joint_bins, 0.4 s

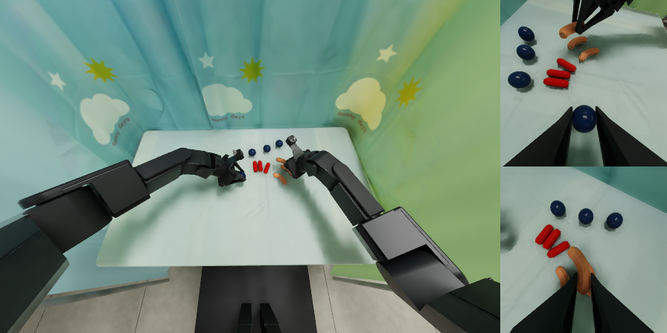R joints -13 17 25 -81 -21 15 51, 559 -123 58, 46 35 -81, 59 -81 -1, 19. L joints 36 -29 -67 67 36 -40 -17, 512 57 53, 8 -73 -68, -97 -20 10, 33. Torso joints 20. Base. Camera 219 25 629, 50 0 -87, 0 -100 0

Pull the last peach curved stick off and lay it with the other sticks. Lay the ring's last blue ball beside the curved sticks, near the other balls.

114 133 122 167 126 137 102 16 113 163 152 135 139 206 69 59 128 128 128 128
